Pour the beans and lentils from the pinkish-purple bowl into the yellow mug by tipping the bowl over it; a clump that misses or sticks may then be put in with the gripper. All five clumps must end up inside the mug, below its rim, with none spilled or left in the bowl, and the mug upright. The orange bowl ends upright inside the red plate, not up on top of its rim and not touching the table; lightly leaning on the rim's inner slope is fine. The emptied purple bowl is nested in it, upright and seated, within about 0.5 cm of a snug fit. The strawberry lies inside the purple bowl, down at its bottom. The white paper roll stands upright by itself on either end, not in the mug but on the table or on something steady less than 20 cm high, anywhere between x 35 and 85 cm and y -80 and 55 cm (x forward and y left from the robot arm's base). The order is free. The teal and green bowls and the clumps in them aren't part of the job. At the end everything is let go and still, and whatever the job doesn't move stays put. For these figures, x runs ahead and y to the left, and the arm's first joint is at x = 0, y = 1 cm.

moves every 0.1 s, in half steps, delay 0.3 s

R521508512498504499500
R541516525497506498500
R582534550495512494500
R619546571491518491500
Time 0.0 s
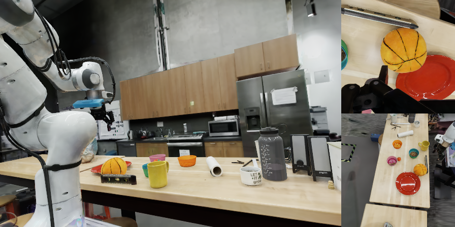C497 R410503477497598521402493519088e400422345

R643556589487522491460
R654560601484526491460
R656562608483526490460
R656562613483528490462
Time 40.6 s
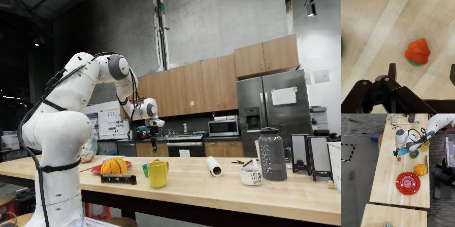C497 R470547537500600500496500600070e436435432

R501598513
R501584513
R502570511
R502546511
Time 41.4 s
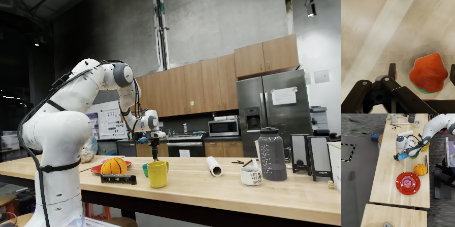C497 R470566537500600500495500600070e438442438

R503508510500502500460
R503508507498502499460
R502506504498502499460
R500506503498502499460
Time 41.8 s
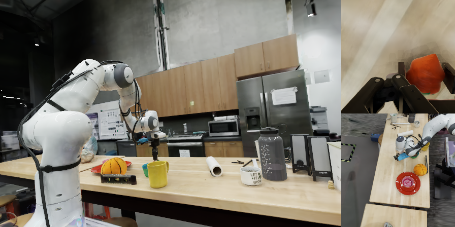C497 R470566538500600500495500600048e438442439

R498506499497502500460
R500506497
R498506496
R498506496
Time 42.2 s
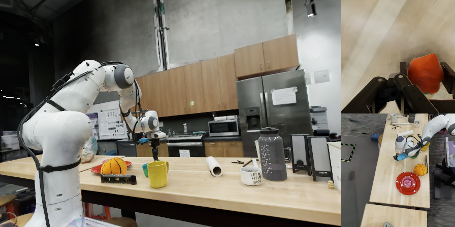C497 R470566539500600500495500600046e439443439

R498506496
R498488496
R498470496
R498436496
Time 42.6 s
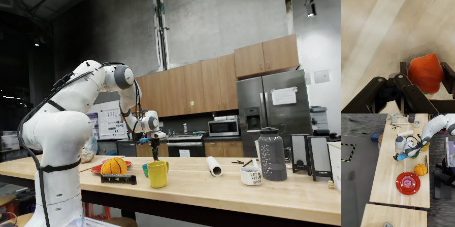C497 R470566539500600500496500600046e439443440

R498402496
R498390496
R495388494
R491414489
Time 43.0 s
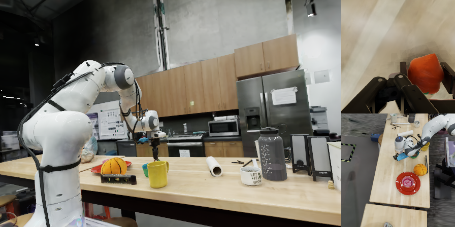C497 R471565539500600499496501600046e438443439

R488442489
R487464488
R487474488
R488476489
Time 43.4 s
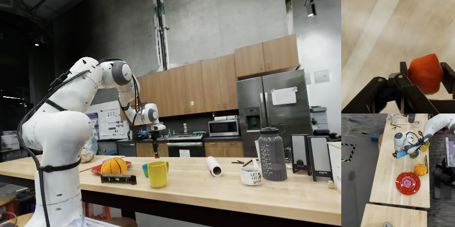C497 R472554540502600498496502600046e437440437

R488476489
R488476489
R488478489
R491486489
R494494491
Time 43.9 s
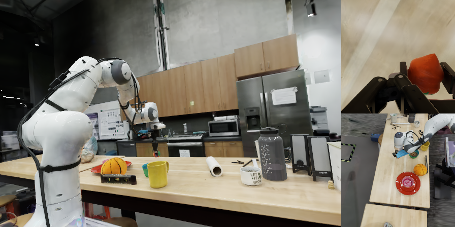C497 R471552540501600498497502600046e437439436

R496502495
R500506500
R502506504
R504504505
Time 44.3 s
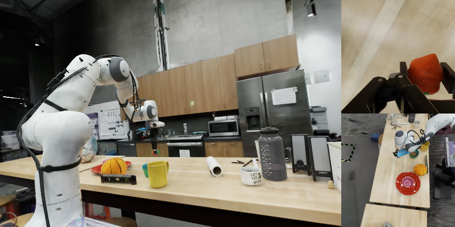C497 R470549538500600499497501600046e436437434

R504502505
R503502507
R503502507
R504502505
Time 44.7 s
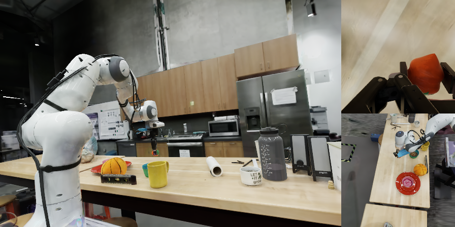C497 R470550538500600498496502600046e436436434

R505502506
R503502507
R503502507
R500502507
R501502506
R501504506
R502502504
R502502504
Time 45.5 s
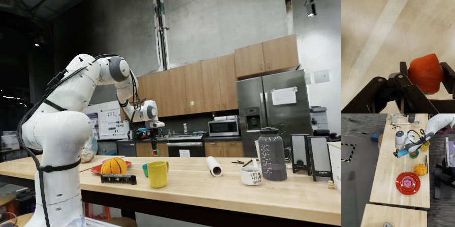C497 R470550538500600499496501600046e436436434

hold
hold
hold
hold
